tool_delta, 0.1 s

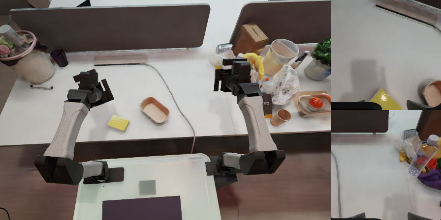R 279 706 523, -4 63 78, 100 0 5, 74. L -306 739 458, -14 77 62, 93 -11 36, 74. Camera 957, 0 88 48, 100 0 0

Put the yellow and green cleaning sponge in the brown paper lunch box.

L457500526515488476500
